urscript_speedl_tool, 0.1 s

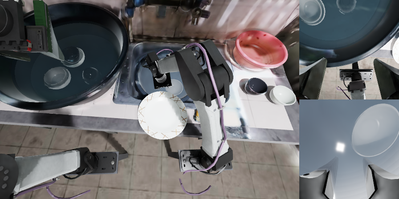R 98 651 359, 25 92 32, 96 -28 6, 45. L -275 247 228, 0 89 46, 100 -1 2, 87. Camera 752, 1 92 39, 100 -2 0

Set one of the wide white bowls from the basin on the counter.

speedl(in_tool([0.000, -0.003, 0.023, -0.01, -0.04, -0.02]), a=5) # right
rq_move(121) # right
speedl(in_tool([0.000, 0.000, 0.000, 0.00, 0.00, 0.00]), a=5) # left
rq_move(0) # left
